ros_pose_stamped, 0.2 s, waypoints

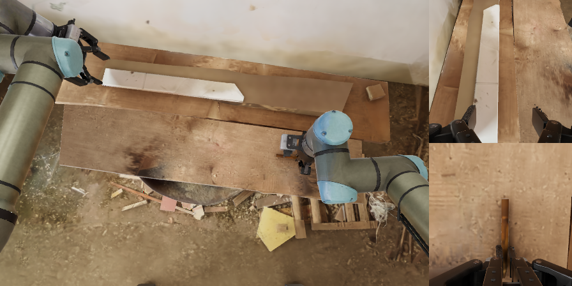R 549 -235 15, 2 -2 -100, 99 -12 2, 9. L 760 342 173, -6 -51 -86, -99 11 1, 73. Camera 336 25 973, 26 0 -97, 0 -100 0
right_pose: {position: {x: 0.5494, y: -0.2350, z: 0.0145}, orientation: {x: 0.749, y: 0.662, z: 0.000, w: 0.013}}
right_gripper: {position: 0.0086}
left_pose: {position: {x: 0.7600, y: 0.3417, z: 0.1734}, orientation: {x: 0.642, y: -0.719, z: 0.176, w: 0.201}}
left_gripper: {position: 0.0727}

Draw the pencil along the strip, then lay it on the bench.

right_pose: {position: {x: 0.5540, y: -0.2268, z: 0.0545}, orientation: {x: 0.749, y: 0.662, z: 0.001, w: 0.014}}
right_gripper: {position: 0.0005}
left_pose: {position: {x: 0.7600, y: 0.3418, z: 0.1736}, orientation: {x: 0.642, y: -0.719, z: 0.175, w: 0.201}}
left_gripper: {position: 0.0724}
